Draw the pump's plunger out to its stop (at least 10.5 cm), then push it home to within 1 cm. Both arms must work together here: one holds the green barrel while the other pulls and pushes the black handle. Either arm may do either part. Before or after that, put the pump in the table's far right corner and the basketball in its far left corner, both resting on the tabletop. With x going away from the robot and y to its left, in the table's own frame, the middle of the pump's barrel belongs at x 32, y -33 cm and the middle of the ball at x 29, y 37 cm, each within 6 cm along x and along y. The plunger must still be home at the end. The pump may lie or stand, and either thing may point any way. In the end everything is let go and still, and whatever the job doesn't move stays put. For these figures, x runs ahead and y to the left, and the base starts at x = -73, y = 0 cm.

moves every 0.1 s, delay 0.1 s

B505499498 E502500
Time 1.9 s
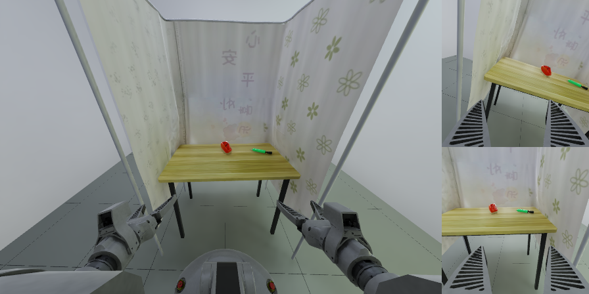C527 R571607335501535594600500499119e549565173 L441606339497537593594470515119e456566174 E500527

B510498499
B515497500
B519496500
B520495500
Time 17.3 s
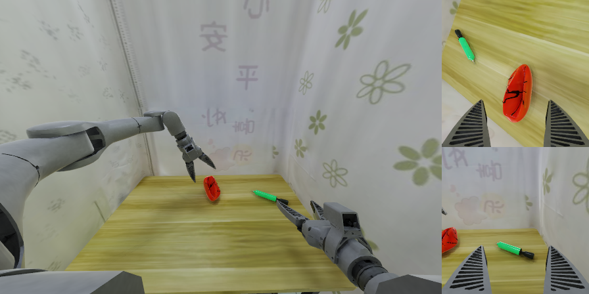C526 R570604337502535594600500498119e548561175 L479614390541591504419538456119e411519318 E500527

Le502494501
L501496503
L501497502
hold
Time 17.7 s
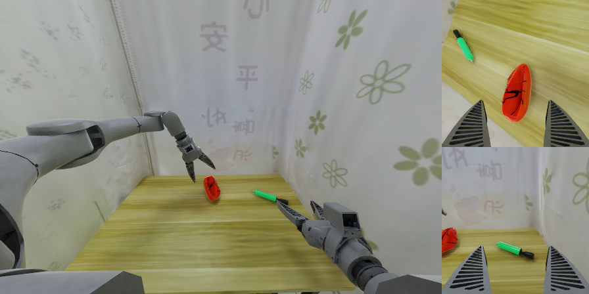C526 R570604337502535594600500498119e548561175 L478615390540592505418538456119e411518318 E500527

hold
hold
hold
hold
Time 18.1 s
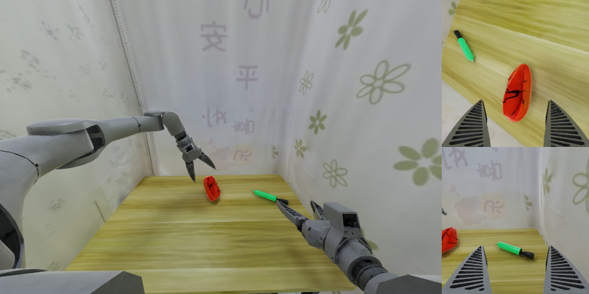C526 R570604337502535594600500498119e548561175 L479614391540591505418538456119e412518319 E500527

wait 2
L504509501500500502500
L508517502499501503500
L510530502499501504500
L512539501499501504500e523507512
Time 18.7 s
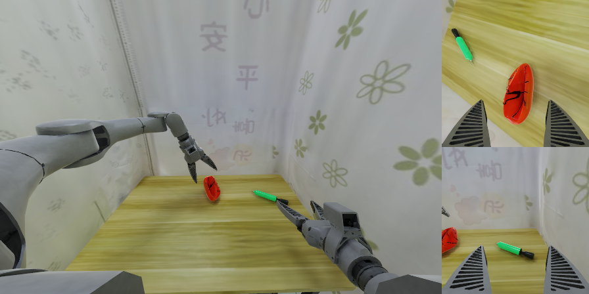C526 R570604337502535594600500498119e548561175 L482620391538592504417536457119e416519321 E500527

L512542500e523509511
L512536504
L509531502
L506527499
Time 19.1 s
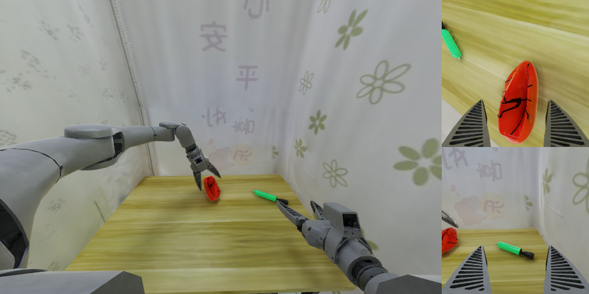C526 R570604337502535594600500498119e548561175 L486635392537593503417534457119e423523324 E500527

L504520499
L503517498
L501510498500501501493
L499505499500501501493
